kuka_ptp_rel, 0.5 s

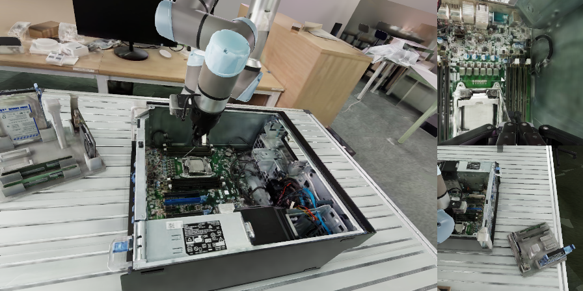R joints 58 -99 134 -113 -98 -120, 297 -69 87, -26 0 -96, -96 1 26, 0. Camera 769 -226 506, -69 34 -63, 25 94 23

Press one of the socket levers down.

PTP_REL {A1 1.20, A2 1.41, A3 1.28, A4 -2.54, A5 0.28, A6 1.18}
